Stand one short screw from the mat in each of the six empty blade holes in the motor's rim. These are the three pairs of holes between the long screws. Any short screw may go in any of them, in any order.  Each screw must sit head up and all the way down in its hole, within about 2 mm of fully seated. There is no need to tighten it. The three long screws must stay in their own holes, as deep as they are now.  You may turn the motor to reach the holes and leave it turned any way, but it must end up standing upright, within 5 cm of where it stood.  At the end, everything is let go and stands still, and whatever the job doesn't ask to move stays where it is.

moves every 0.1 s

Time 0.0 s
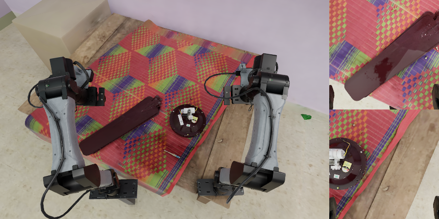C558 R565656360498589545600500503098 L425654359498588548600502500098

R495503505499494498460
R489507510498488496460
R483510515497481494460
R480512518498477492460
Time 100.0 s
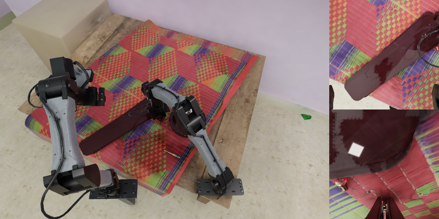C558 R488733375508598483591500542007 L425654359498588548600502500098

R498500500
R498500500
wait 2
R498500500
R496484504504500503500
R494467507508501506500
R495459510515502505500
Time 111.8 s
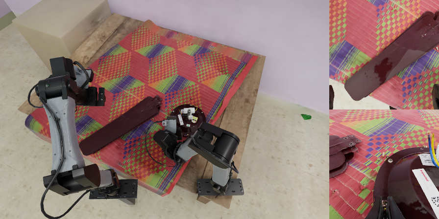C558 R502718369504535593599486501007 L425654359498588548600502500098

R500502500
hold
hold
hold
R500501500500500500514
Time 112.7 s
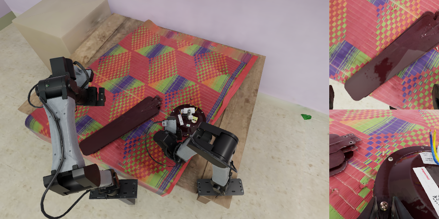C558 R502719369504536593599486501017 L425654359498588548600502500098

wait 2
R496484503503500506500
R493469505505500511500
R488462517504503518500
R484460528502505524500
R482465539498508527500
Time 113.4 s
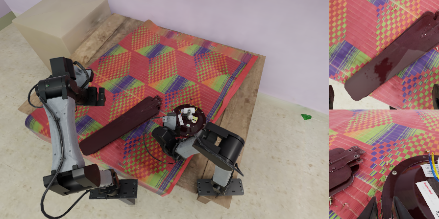C558 R500712372504536593600497497017 L425654359498588548600502500098

R485468545496510529500
R487471547495512531500
R488476547495512531500
R491486546493513529500
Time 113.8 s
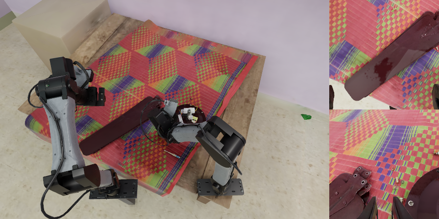C558 R497706386508544589597519482017 L425654359498588548600502500098

R494493545491513527500
R497495544491514527500
R499494542491515527500
R502494538491516526500
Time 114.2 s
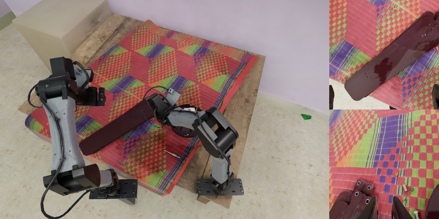C558 R499708398513558581587533462017 L425654359498588548600502500098

R504494535490516525500
R507493531490516524500
R509492528490516523500
R510492525489517523500
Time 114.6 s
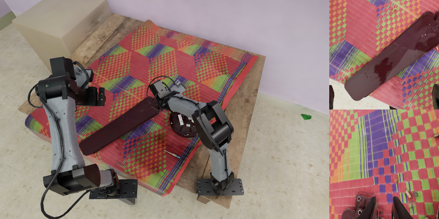C558 R503709405516571568572539442017 L425654359498588548600502500098

R511492523489517522500
R512493521489517521500
R513493519488517521500
R514495518488518520500
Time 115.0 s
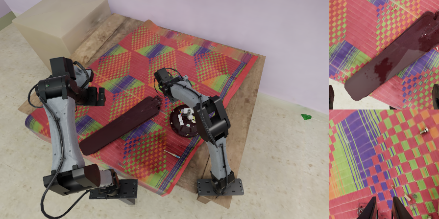C558 R509709409516584552553537424017 L425654359498588548600502500098

R515496517488518520500
R516498515488518520500
R517500513488518520500
R518503511489518519500
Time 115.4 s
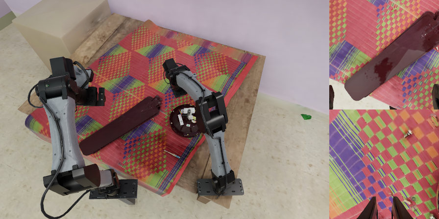C558 R516711412512593535532530410017 L425654359498588548600502500098

R519505510489518519500
R520509507489518519500
R520511507489519520500
R521515505489519520500
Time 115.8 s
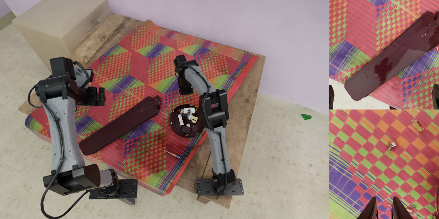C558 R524716413504598520509520402017 L425654359498588548600502500098

R520516504490519519500
R512510503493513515500
R509508503495512514500
R507506503496510513500
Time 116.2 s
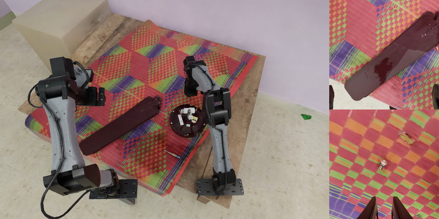C558 R529722413496599512494512401017 L425654359498588548600502500098

R509507502495510512500
R511509502495509510500
R509507502496507509500
R506503503498506508500
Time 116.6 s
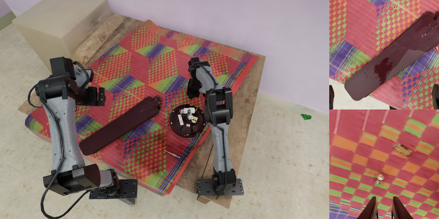C558 R532726413489599508484506402017 L425654359498588548600502500098

R505502503498505507500
R506503502498505507500
R507505502498505507500
R508505502498505507500
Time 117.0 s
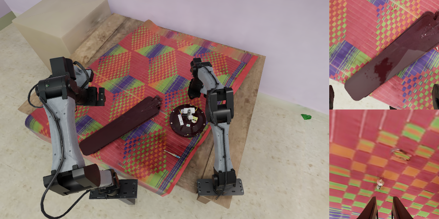C558 R533727413486599507480504402017 L425654359498588548600502500098

R506504501498504506500
R504504500498503505500
R502503500499502504500
R502502501499502504500
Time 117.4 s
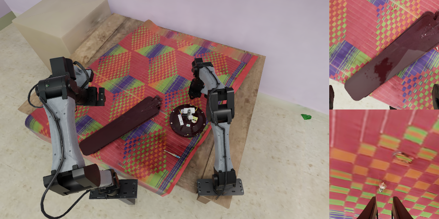C558 R534728414485599507478503403017 L425654359498588548600502500098

R503502500498502503500
R503501499498501503500
R503501500499501503500
R503499501499501503500
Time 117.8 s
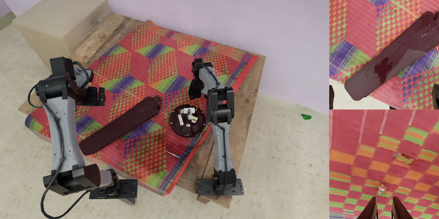C558 R534728414485599506477502403017 L425654359498588548600502500098

R503499500499501503500
R503499500499501503500
R503499500499501503500
R503499500499501503500
R503499500499501503500
R503499500499501503500
R503499500499501503500
R502499501
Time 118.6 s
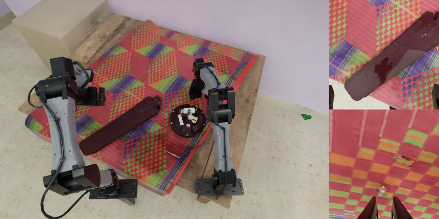C558 R535729414483598506476501403017 L425654359498588548600502500098

R500498501
R499497502
R499497502
R499497503
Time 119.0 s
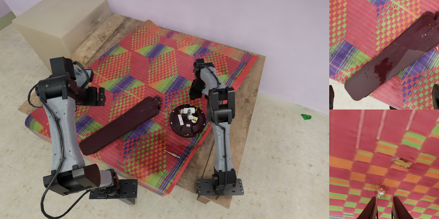C558 R535729413482598505476500403017 L425654359498588548600502500098

R499496503
R500496503
R500496503
R500496503
R499496503
R500496503
R500499504
R500502504
R501504504
R501505504
R501505504
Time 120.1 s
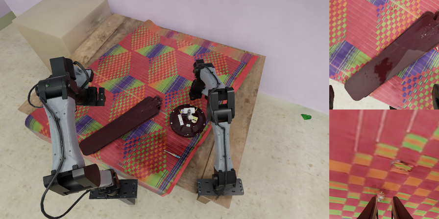C558 R535730413482598504476500403017 L425654359498588548600502500098

R501506503
R501504502
R501504500
R501504499
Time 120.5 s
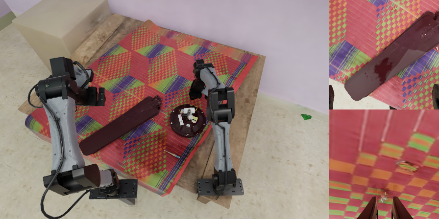C558 R535731414482598506476501403017 L425654359498588548600502500098

R501504499
R501504499
R501504499
R501504499
R501504499
R501504499
R501504498
R500503498
R500502499
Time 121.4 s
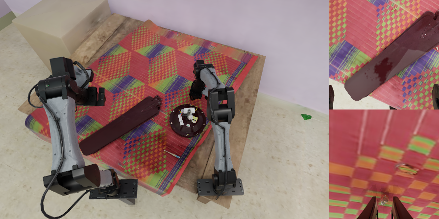C558 R535732414482598505476501403017 L425654359498588548600502500098

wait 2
R500502500
R500504500
R500505500
R500506499
